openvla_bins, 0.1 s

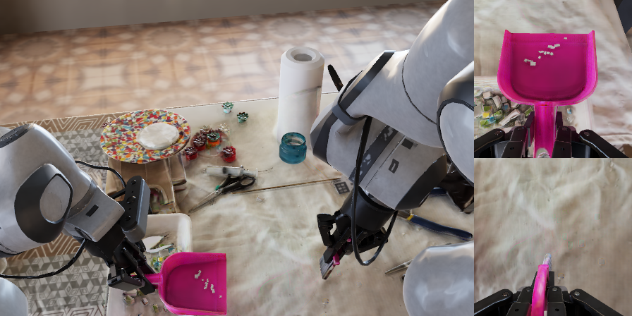R 169 171 1049, -34 70 63, 94 23 25, 11. L -155 212 1032, 47 70 54, 2 60 -80, 27. Camera 887, 0 -77 -63

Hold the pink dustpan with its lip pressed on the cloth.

128 126 134 128 122 133 1 117 127 129 128 128 130 1
